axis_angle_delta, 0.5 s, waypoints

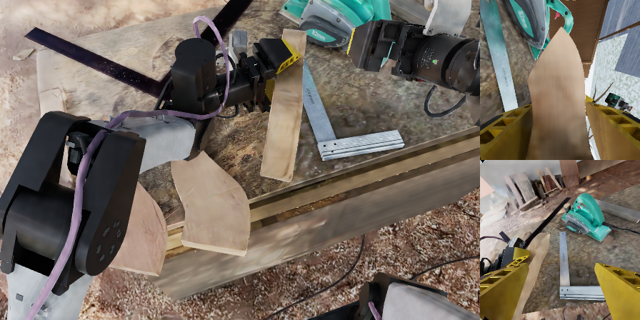R 337 -360 224, 85 1 -52, -15 -95 -27, 94. L 412 -249 131, 10 -99 -3, 0 -3 100, 67. Camera 29 -23 595, 45 -17 -87, -32 -95 1

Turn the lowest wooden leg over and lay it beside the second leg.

right position: -1.6 -2.1 -2.5; rotation: -0.56 0.79 0.24 24.1
left position: -0.4 2.3 -1.2; rotation: 0.76 0.00 0.65 23.6; gripper: 2.6
